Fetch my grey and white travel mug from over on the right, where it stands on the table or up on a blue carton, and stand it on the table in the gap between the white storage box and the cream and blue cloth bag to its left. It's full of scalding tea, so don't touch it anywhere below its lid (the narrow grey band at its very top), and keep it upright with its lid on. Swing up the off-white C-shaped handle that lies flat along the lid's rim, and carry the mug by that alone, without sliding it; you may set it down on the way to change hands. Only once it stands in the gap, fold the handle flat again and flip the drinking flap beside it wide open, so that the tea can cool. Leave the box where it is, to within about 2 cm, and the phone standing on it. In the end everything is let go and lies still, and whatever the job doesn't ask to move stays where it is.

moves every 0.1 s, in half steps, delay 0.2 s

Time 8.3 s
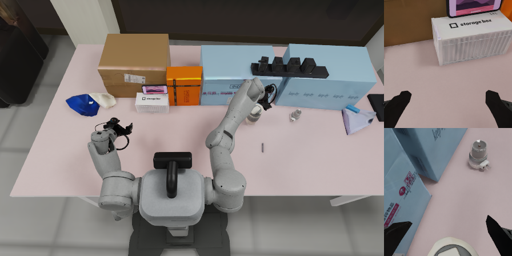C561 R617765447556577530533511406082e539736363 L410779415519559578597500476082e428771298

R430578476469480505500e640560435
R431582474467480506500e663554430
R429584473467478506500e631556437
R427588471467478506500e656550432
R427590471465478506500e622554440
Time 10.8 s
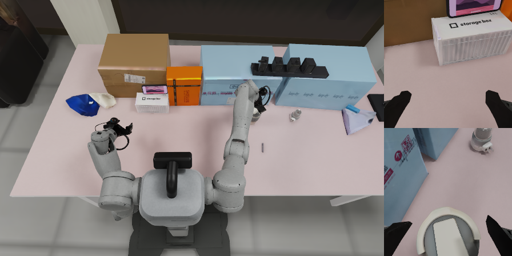C561 R610774444553581524540500409082e559743354 L410779415519559578597500476082e428771298

R489506501
R494504500
hold
hold
hold
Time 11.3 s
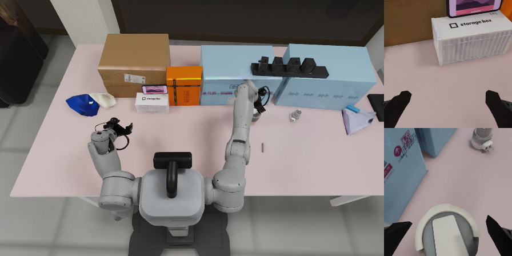C561 R609774444552582524542500409082e561743354 L410779415519559578597500476082e428771298

hold
hold
R508514507496490505500
R517524514495480509500
R520520510496484507500
R512518508496486505500
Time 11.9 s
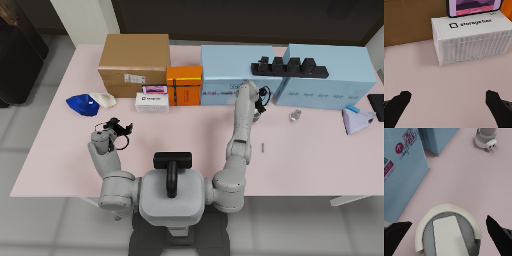C561 R610777445548584526548500412082e562742353 L410779415519559578597500476082e428771298

R503520509498482508500
R505518506496484505500
R504514501497490503500
R498514499
R495514496e518500491
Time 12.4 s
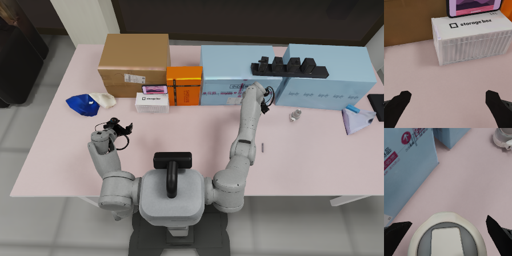C561 R612781447541586530559500419082e566741352 L410779415519559578597500476082e428771298

R495512496e520498490
R500502494
R491500495
R492500498500500500483
R496502499499500502482
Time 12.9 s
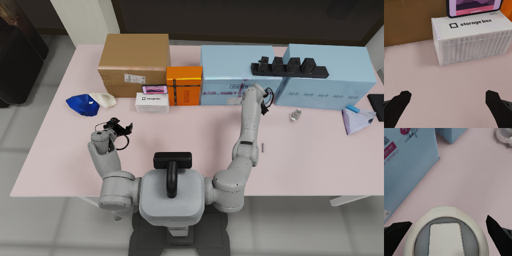C561 R611782446541587529559500419082e569741351 L410779415519559578597500476082e428771298

R497500501499500502489
hold
hold
hold
R498502499500500500506
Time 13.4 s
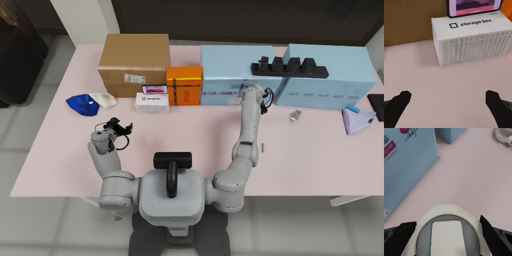C561 R610782446541586530559500419069e569744348 L410779415519559578597500476082e428771298

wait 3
R500498500508500494500
R500496500515500486500
R499494497519498479500
R499492497523498474500
R497492497526498471500
R495492496526498471500
R495494496524498470500
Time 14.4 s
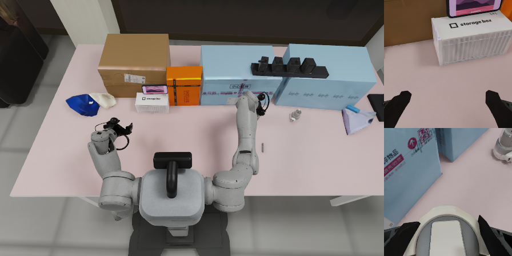C561 R610780446555571544559504419066e570750340 L410779415519559578597500476082e428771298

R495494496524498470500
R493494496526498472500
R494494494526498472500
R494496494526498471500
R491498495524498470500
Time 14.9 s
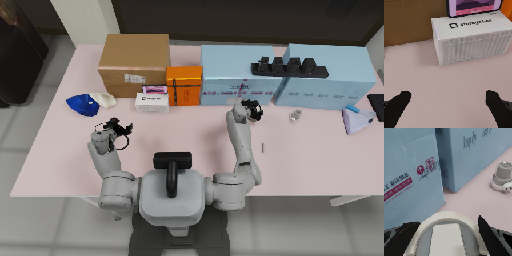C561 R609778445571539559560509421066e572757329 L410779415519559578597500476082e428771298

R491500495524500472500
R493500496524500472500
R492506498514498483500
R496508499
hold
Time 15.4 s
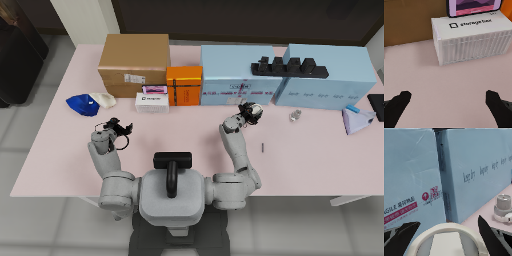C561 R608777444576513563562510422066e572759325 L410779415519559578597500476082e428771298

hold
hold
hold
R499498502494498505517
R501500503488498511517
R505496504481500519510
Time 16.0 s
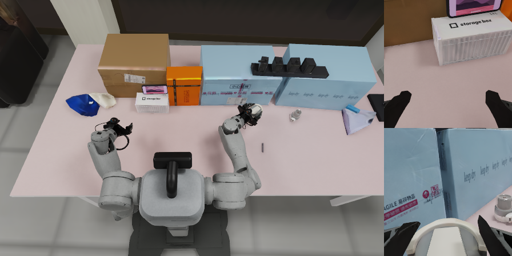C561 R608778444576515564563509423072e572759325 L410779415519559578597500476082e428771298

R505496504478500524500
R506488506477498526500
R509490505475498526500
R511488506475500526500
R508488507476500528500
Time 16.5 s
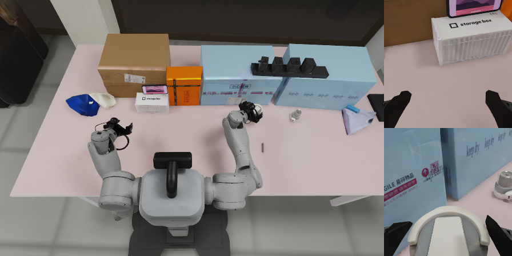C561 R608779444567547557563505423081e573756329 L410779415519559578597500476082e428771298

R508492507476500528500
R506494506474500528500
R506496506473500527500
R506494506474500528500
R506494506474500529500
